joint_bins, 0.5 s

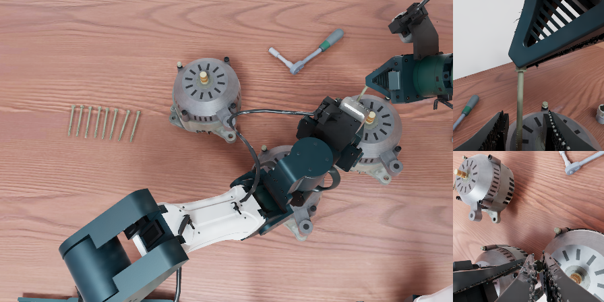R joints -3 96 89 -63 -41 -14, 375 -169 241, 32 63 -71, 40 -76 -51, 8. L joints -57 105 54 42 -19 -3, 342 -144 205, 81 -57 -14, -58 -81 -2, 24. Camera -3 1 921, 35 8 -93, 5 -100 -7

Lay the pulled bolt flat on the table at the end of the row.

128 128 128 128 128 128 9 128 128 129 128 128 128 64
